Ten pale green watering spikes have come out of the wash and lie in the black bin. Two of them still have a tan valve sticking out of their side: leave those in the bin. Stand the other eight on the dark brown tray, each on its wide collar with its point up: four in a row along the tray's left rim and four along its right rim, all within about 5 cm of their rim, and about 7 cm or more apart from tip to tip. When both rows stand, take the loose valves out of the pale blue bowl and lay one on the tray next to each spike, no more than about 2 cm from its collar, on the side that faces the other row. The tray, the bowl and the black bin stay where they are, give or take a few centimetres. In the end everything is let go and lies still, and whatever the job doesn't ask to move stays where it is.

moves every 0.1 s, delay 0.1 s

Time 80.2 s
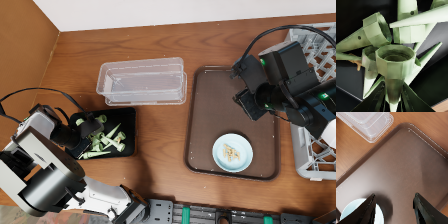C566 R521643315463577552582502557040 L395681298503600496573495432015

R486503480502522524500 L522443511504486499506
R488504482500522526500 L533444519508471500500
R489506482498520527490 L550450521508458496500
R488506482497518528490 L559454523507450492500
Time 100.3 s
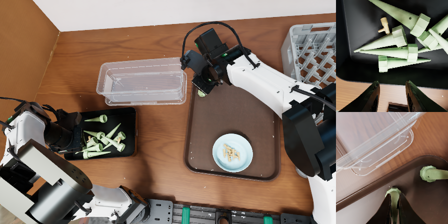C566 R496676347463587532562497579007 L394672294493600501599507509028

R501509497 L491529491497498506500
R501509497 L494532494498499502500
R501509497 L497526495
R501509497 L498518495
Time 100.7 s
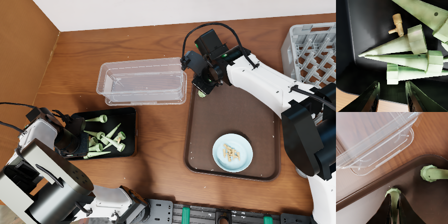C566 R496676347463587532562497579007 L392683293488599499599512509028

R501509496 L499507498
R502508495 L499502499
R502508495 L499501498
R502508495 L499501498
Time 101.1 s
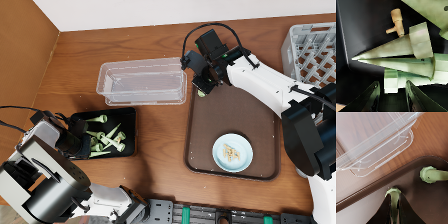C566 R496676348462587532562497579007 L391685293488599499599512509028

R502508495 L499501498
R502508495
R502508495498500499526 L500501498499499500480
R502508495498500499526 L500501498499499500480
R501505497499500499514 L501501498499500500489
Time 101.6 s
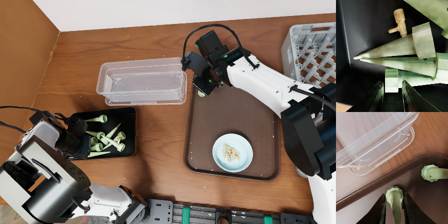C566 R497679346463588530562498579032 L390684293486599499599514510014

R499498500 L504503499499500498495
R498496501 L504503499499500498495
R498496501 L504503499499500498495
R499496501 L504503499499500499504
R499496501 L504503499
R499497501 L504503499
R499497501 L503503499
R500497502 L503502499
R500497502 L503502499
R499497501 L503502499
R499497501 L503502499
R499497501 L503502499
R499497501 L503502499
R499497501 L503502499
R500497501 L503502499
R500497501 L503502499
R499497501 L503502499
R499497501 L503502499
R499497501 L503502499
R500497501 L503502499
R500497501 L502502498
R500497501 L502502498
R499497501 L503502499
R499497501 L503502499
R500497501 L503502499
L502502499
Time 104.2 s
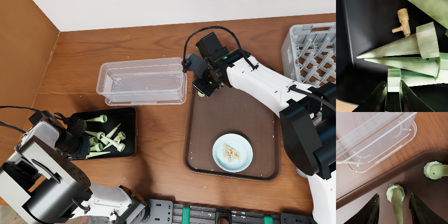C566 R497679346464588530562498579032 L390684293486599499599514510014

L503502499
L503502499
R499484500 L501493506501501500500
R500469500 L498483513502502502500
R497449493499505503500 L501463511501501501500
R494435486497510505500 L501444510502499501500
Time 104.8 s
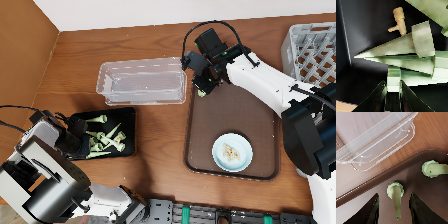C566 R497673345465589529562499578032 L393683291490599495599510508014

R489433471493521510500 L513433515516493508500
R482438458490529514500 L529429521529488514500
R480448446485536516500 L551432522538485511500
R483459440480540516500 L565443519541483502500
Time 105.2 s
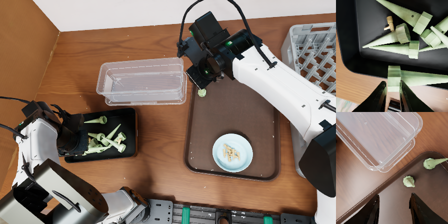C566 R492648335460586533577512562032 L402664294480597512597518515014

R486469440477542516505 L573453518542484492500
R487474442476543516505 L576457518542484485500
R486475441476542516500 L578462517541486475500
R484476440476542516500 L578465516540487468500
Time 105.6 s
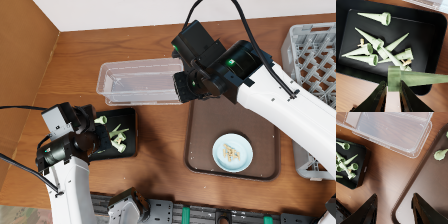C566 R485633315457585532590536526037 L426652297484586549596502528014

R483477441476542516500 L578469515536489460500
R482477444476543517500 L579472513531492454500
R485490471482535513500 L575476510524495450500
R488503495488527510500 L572480507518498449500
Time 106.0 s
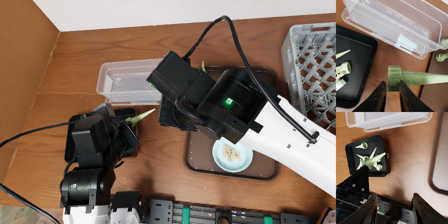C566 R478625296454584529585551485037 L452646303512562577587456521014

R495511506492517504500 L555483503510499457500
R499514506495510500500 L539486500504499466500
R501516504496505497500 L520485499503498478500
R501516503497503496500 L511485498503499487500
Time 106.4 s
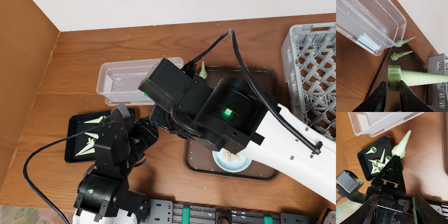C566 R477624297452582531578556472037 L466646304532549581567428517014

R500516503498502496500 L506484498504500492500
R500516503498502496500 L505484499505501494500
R500516503498501496500 L505484499505501496500
R500514502499501496500 L504484499505501496500
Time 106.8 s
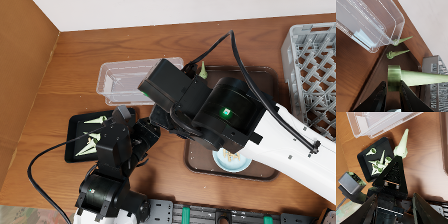C566 R477625297454583531578555470037 L467646304533548581564425519014

R501510500 L503486499504501497500
R501506500 L502488500504501498500
R501503500 L502490500503501499500
L501492500
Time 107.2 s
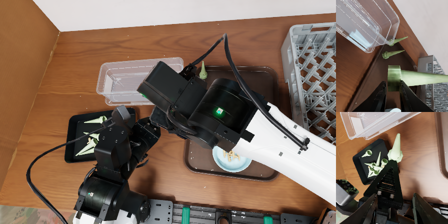C566 R477627298456584531579553469037 L467644304534545582562423516013

L501494501
L501494501
L500495500
L500496500
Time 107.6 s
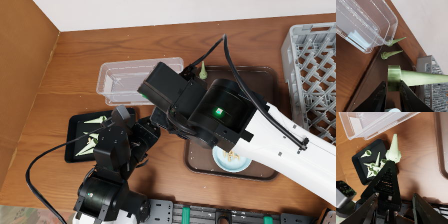C566 R477628298457585531579552469037 L467643304535545583562423516013

L500498500
hold
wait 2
R498506508500500501500
R496513516500500502500
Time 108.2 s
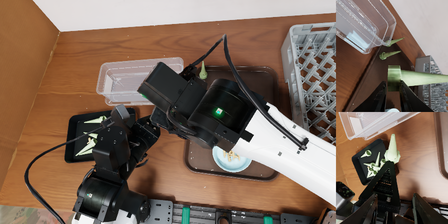C566 R477628298456584532579553469037 L467642304535544583562423515013

R494524525
R493533531498498501500
R493532526498497500500
R494527519497496499500
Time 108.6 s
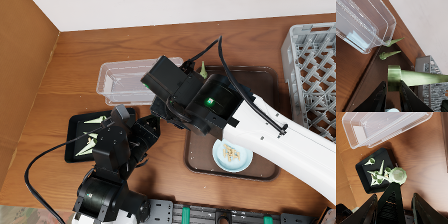C566 R475637309455583534577555467037 L467642304535544583562423515013

R494516511498495500500
R494510509499496501500
R496503505500496501500
R497501501500496501500
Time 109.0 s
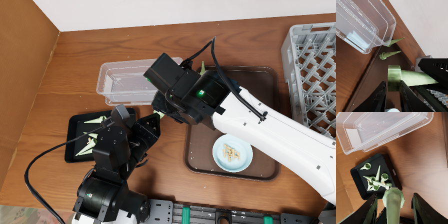C566 R474642312456584532578554467037 L467642304535544583562423515013

R497499500500497501500
R498499499499497501500
R498500499499497501500
R498499499499497501500
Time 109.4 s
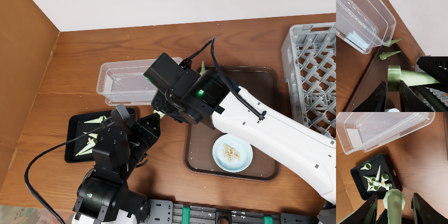C566 R474641312455583532578554468037 L467642304535544583562423515013

R499499500499498500472
R499500500500498500472
R499498500500499500487
R500498500500499500494
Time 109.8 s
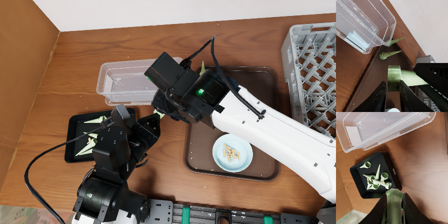C566 R473642312455584531578554468016 L467642304535544583562423515013

R500498501500500500494
R500498501500500500494
R500498501 L500500500500500500520
R500498501 L500500500500500500520
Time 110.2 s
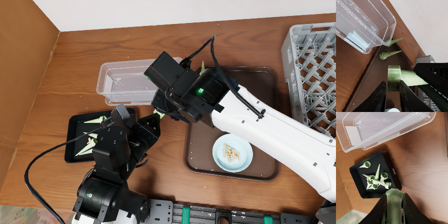C566 R473642312455584530578554469016 L467642304535544583562423515021

R499497500 L500500500500500500511
R499498500
hold
hold
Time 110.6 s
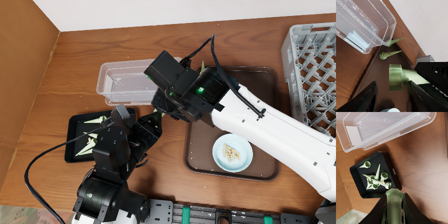C566 R473642313455584531578554469016 L467642304535544583562423515032

L497487492501500499500
L494475484503500499500
R509501508501500499490 L486475479502499504500
R519503515502499497490 L477485479499498509500
R531522524508496484504 L464505488491497521500
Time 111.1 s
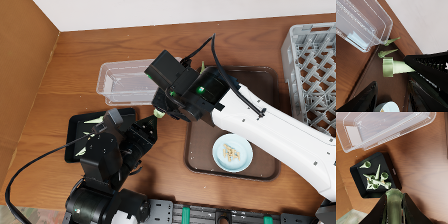C566 R475642314455584531578554469016 L463636297532546583564425517032

R538542526514492472500 L457516496486498530500
R540563524517488461500 L453525501479502534500
R544577525517486454490 L449531503473506535500
R542578524515487457490 L444533503469511530495
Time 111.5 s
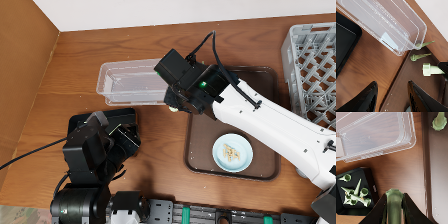C566 R485656322476589539593533482016 L447642296509570571581454536032

R539575521513488462504 L441533502467515526495
R532559514509491470500 L439534500464520517500
R527546508506493476500 L439533498462523510500
R519525505505496484490 L438530498468524501500
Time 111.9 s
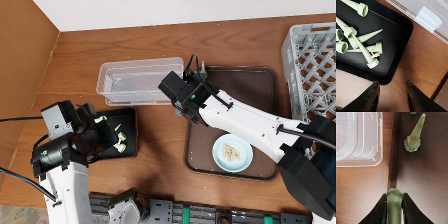C566 R493677327497589545600506495016 L426652297500594535590485540028

R514512502504498489490 L438528497474523496500
R511506501503499493504 L436523493482521491500
R509506500502500494500 L436520492486519489500
R509507498501500495500 L459526494491516491500
